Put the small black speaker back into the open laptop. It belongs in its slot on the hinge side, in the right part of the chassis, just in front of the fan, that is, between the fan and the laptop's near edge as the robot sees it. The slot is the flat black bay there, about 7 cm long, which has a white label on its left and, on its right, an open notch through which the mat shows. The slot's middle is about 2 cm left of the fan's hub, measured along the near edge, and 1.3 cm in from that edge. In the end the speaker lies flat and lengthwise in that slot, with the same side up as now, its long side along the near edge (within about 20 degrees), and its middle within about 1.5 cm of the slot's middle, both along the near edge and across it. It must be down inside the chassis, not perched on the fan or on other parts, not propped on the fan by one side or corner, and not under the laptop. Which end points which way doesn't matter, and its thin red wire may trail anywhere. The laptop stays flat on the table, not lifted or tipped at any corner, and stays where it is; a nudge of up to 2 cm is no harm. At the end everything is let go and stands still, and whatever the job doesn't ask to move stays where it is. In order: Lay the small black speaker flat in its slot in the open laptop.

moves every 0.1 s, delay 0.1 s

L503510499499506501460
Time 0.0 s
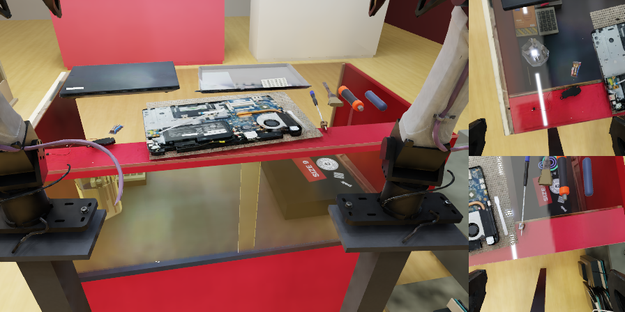C533 R582532429499588548600500502090 L406533419501590544600498503090

L506520499498511501460
L510531498497519502473
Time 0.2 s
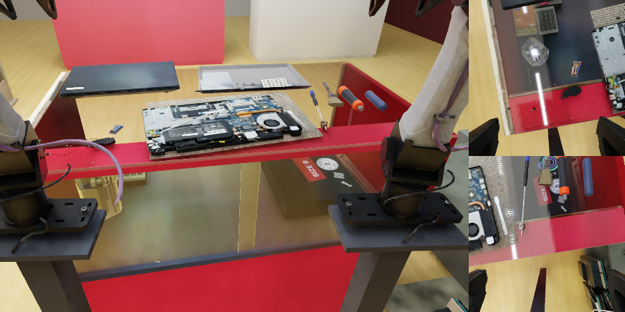C533 R582532429499588548600500502090 L406537419502591541600498500051

L514533498499524503492
L516533499501528503500
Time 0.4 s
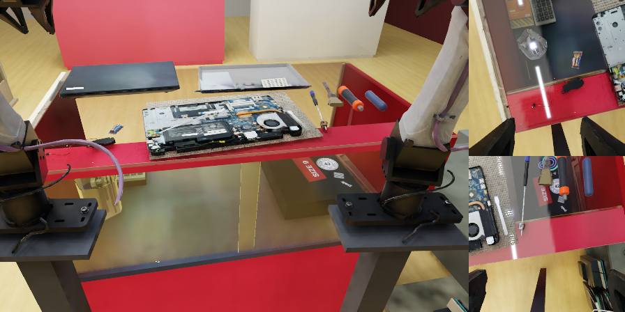C533 R582532429499588548600500502090 L407544418505593536600498491044

L518532500501530503500
L518532502502531502500
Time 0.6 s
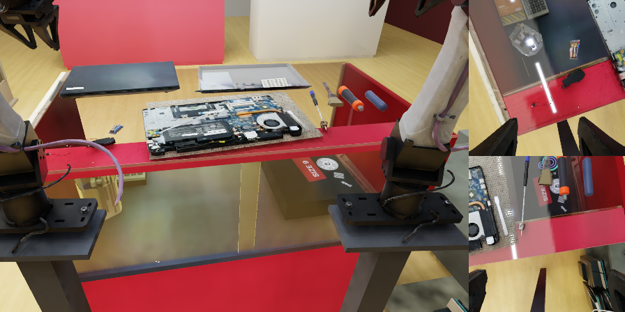C533 R582532429499588548600500502090 L409551417508594533598499478044

L518533502502531502500
L518535502501531502500
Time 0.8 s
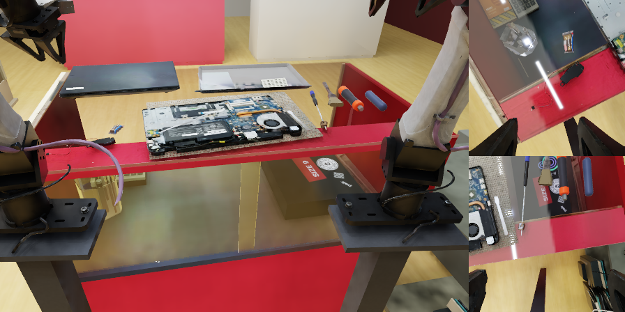C533 R582532429499588548600500502090 L411557416511595531594500465044

L519536502500531502500
L519537503500532501500
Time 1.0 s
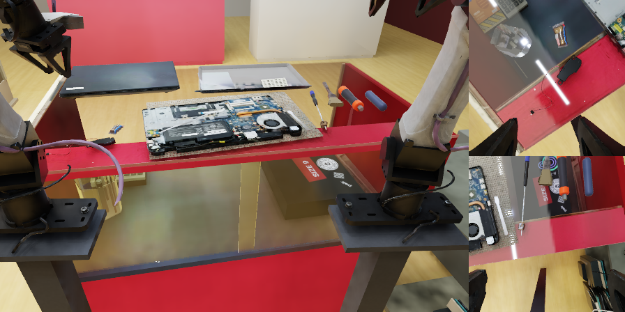C533 R582532429499588548600500502090 L414563416514595527588501452043

L518539502499531501500
L517540502499531501500
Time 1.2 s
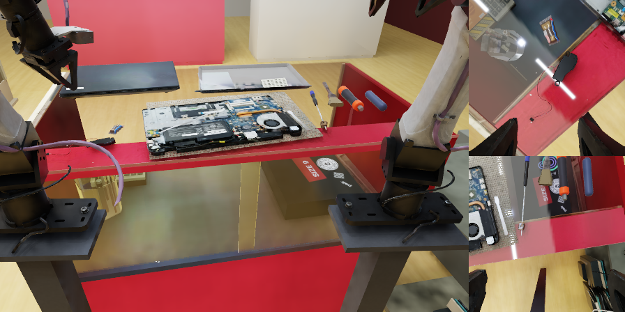C533 R582532429499588548600500502090 L415568415516596524582501443043

L518539502499531501500
L517537502499529500500
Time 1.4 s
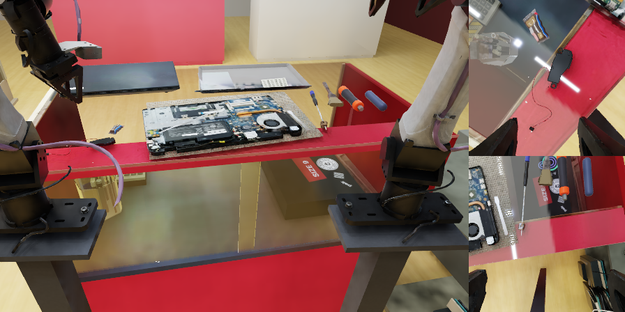C533 R582532429499588548600500502090 L417577415518597518570500429043

L516532502499525500500
L514526502500521499500
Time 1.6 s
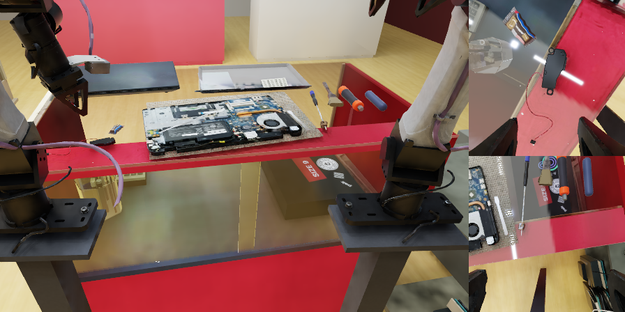C533 R582532429499588548600500502090 L419582415519597515563500422043

L511515501500515499500
L509513500500510498500
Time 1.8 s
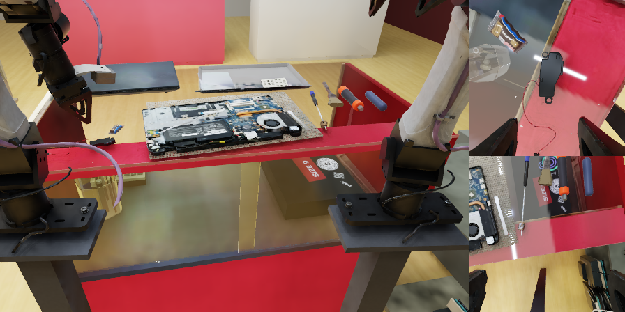C533 R582532429499588548600500502090 L420586416519597513555500417043

L509512499500506498500
L509514497499504498500
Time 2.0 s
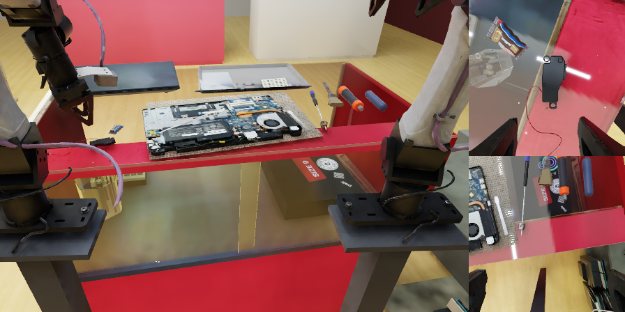C533 R582532429499588548600500502090 L421587417519597514552502415043

L509513496498503497500
L508511498499502497500
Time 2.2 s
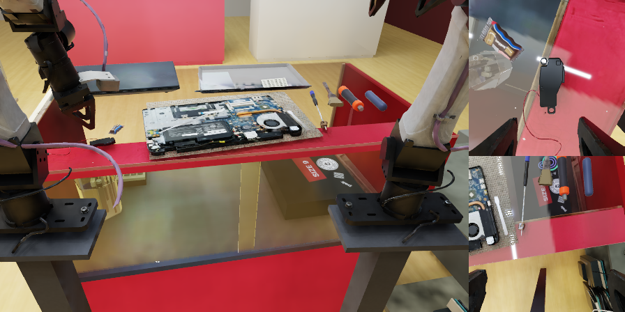C533 R582532429499588548600500502090 L421590416520597513551501414043

L508510498499502497500
L509510497498502497500
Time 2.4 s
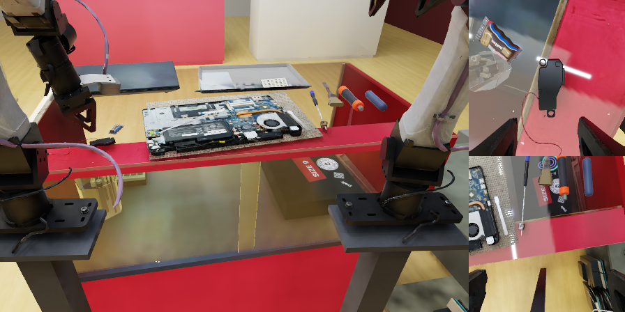C533 R582532429499588548600500502090 L421591417519597514551502414043

L509510497498501497500
L508508496498501497500
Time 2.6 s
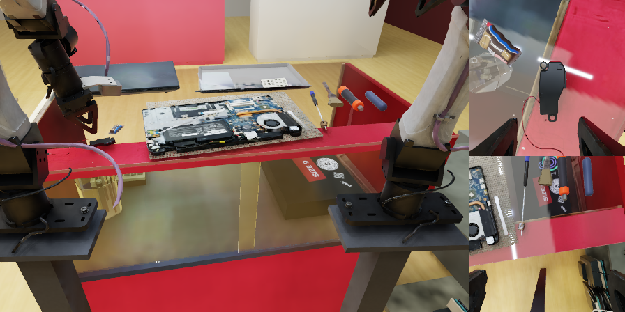C533 R582532429499588548600500502090 L422592417520597514550502413043

L507505495498501497500
L506502496498501497500
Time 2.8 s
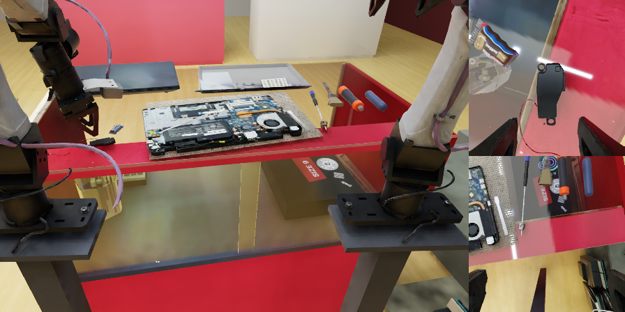C533 R582532429499588548600500502090 L422593417520597514550502413043

L506502495497501497500
L506502495497501497500
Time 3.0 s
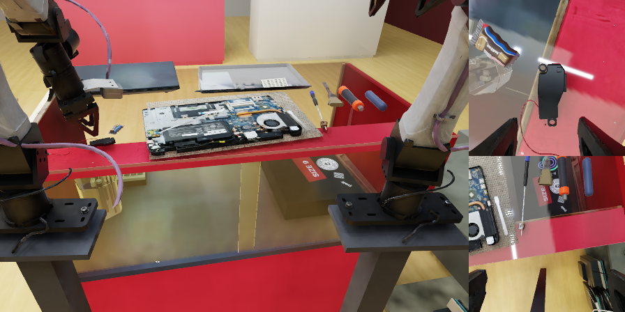C533 R582532429499588548600500502090 L422594417520597514550503413043

L506502494497501497500
L506501494497501497500
L506501494497501497500
L506501494497501497500
L506501495497500497500
L506501495497500497500
L506501495497501497500
L506501496498501497500
L506501496498501498500
L506501496498501498500
L505501496498500498500
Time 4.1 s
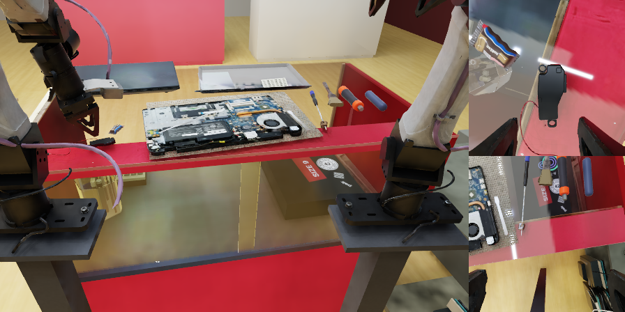C533 R582532429499588548600500502090 L422594417520597514549502413043

L504501496498500498500
L504501496498500498500
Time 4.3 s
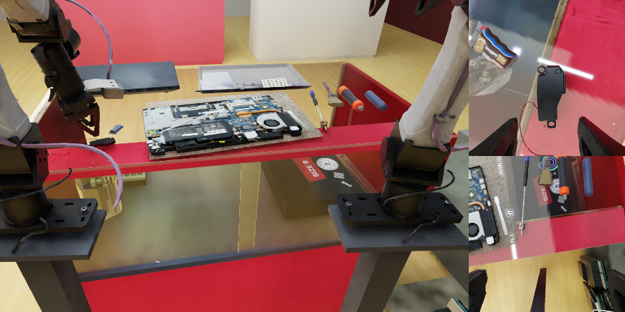C533 R582532429499588548600500502090 L423594417520597514549502413043

L504501496498500498500
L504501496497500498500
L504501496497500498500
L504501496498500498500
L504500496498500498500
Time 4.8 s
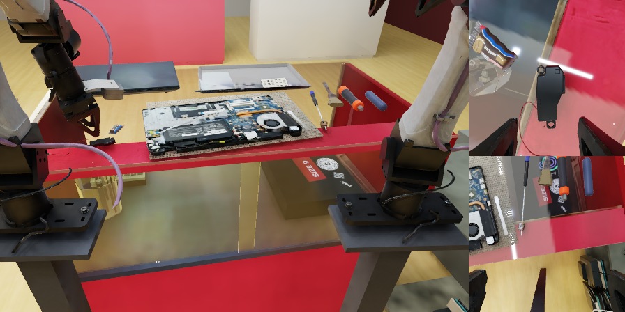C533 R582532429499588548600500502090 L423594417520597513549502413043

L504500496
L504500497
L507506499498499498500
L509511501498499498500
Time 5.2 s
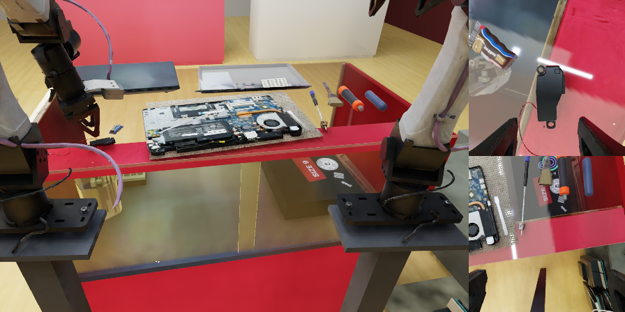C533 R582532429499588548600500502090 L423594417520597513549502413043

L510515503498498498500
L507512503499498498500
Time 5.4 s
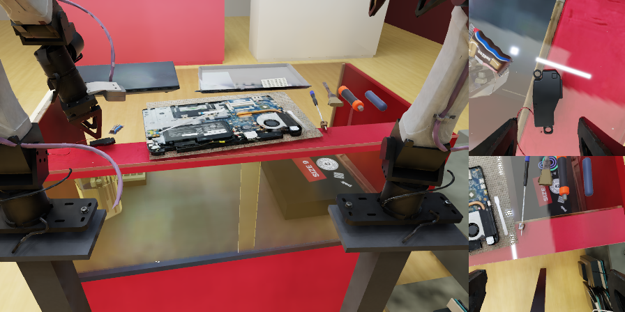C533 R582532429499588548600500502090 L424596417520597512549500413043

L505510503
L504508502
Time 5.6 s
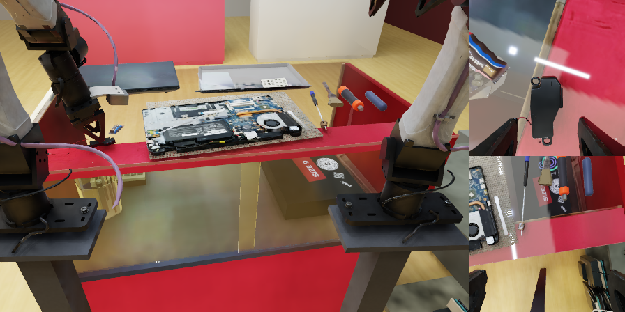C533 R582532429499588548600500502090 L425598418520597512550501413043

L504509501
L504510501
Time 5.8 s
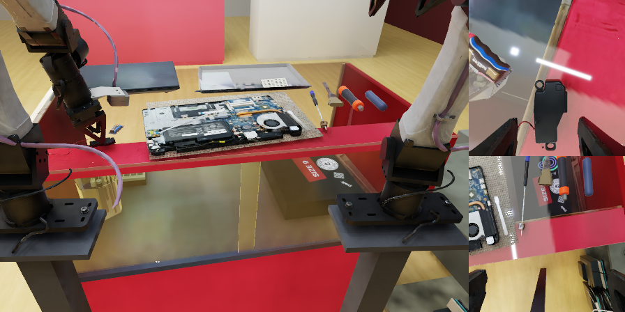C533 R582532429499588548600500502090 L425599418520597513550501413043

L504507500
L503507500
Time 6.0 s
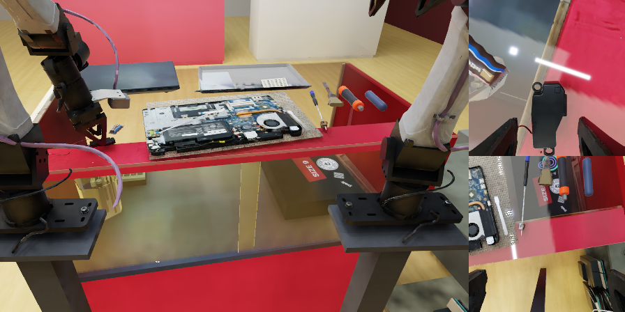C533 R582532429499588548600500502090 L425600418520597512550500414043

L503507499
L503506498
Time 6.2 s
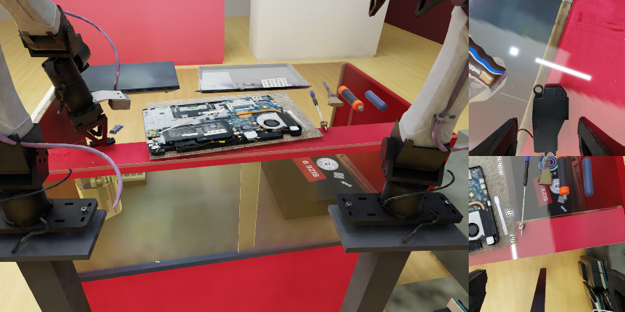C533 R582532429499588548600500502090 L425601418520597513550501414043

L503504498
L503502499
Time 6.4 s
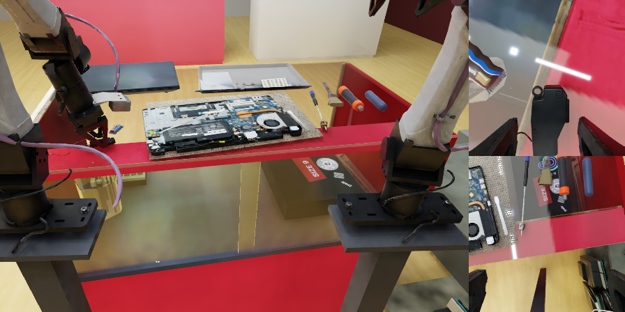C533 R582532429499588548600500502090 L425602418520597513550501414043

L503501499
L503501498
